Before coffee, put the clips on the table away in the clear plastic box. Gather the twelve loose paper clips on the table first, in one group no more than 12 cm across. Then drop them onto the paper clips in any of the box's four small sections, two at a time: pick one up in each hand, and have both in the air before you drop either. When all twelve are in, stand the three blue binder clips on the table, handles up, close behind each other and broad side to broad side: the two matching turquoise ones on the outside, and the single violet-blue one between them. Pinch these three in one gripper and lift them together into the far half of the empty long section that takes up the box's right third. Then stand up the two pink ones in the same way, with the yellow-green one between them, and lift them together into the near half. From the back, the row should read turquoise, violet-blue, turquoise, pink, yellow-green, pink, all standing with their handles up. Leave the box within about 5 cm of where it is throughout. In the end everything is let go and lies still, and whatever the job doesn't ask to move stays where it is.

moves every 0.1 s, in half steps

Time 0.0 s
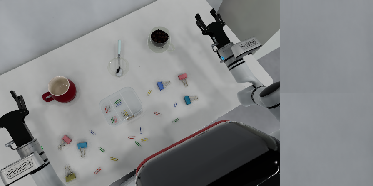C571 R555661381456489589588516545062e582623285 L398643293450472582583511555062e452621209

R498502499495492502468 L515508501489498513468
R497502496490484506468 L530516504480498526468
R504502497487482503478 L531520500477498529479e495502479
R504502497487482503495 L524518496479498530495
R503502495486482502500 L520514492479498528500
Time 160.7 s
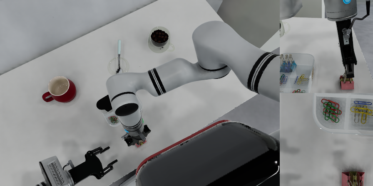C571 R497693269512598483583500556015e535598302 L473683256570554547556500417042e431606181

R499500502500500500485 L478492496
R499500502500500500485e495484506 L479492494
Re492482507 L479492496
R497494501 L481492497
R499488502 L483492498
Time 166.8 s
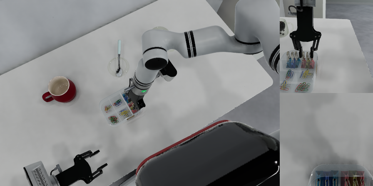C571 R490692302482598489553500415028e555596316 L466680253570554547556500417042e429604181

R503478499
R501462503
R500442504
R500432504
R502456505
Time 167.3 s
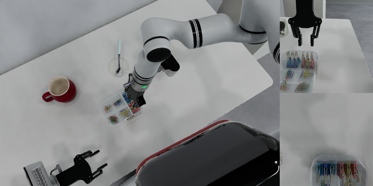C571 R489680302482598489553500415028e556590319 L465680253570554547556500417042e429604181

R502486505
hold
hold
hold
R524490510500500500527
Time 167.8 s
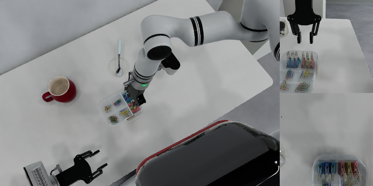C571 R490679302482598489553500415033e557589320 L465680253570554547556500417042e429604181

R547480519500500500527
R563476531501502498517
R564474534
R555478529
R547480526
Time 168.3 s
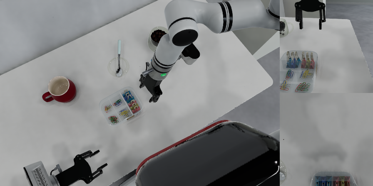C571 R503673308482598489553500415054e570585323 L465680253570554547556500417042e429604181

R541482521
R536486518
R530490515
R521492511
R518492509
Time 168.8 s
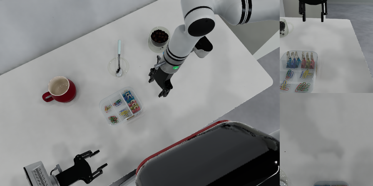C571 R510670311482598489553500415054e577582324 L465680253570554547556500417042e429604181

R515494505
R516494508
R514494507
R514494507
R513496504
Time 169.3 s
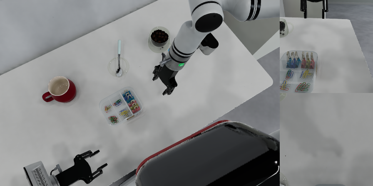C571 R514668312482598489553500415054e581580324 L465680253570554547556500417042e429604181

R509498504
R504498502
hold
hold
hold
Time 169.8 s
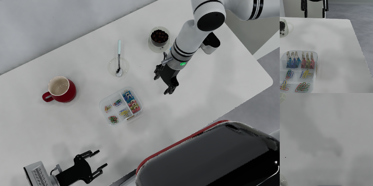C571 R514668313482598489553500415054e582580324 L465680253570554547556500417042e429604181

hold
hold
hold
hold
hold
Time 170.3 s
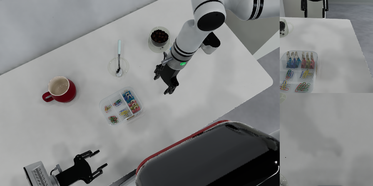C571 R514668313482598489553500415054e582580324 L465680253570554547556500417042e429604181

hold
hold
hold
hold
hold
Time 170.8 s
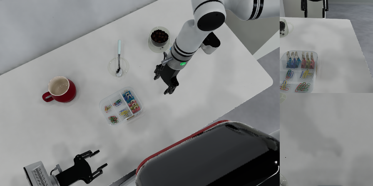C571 R514668313482598489553500415054e582580324 L465680253570554547556500417042e429604181

done
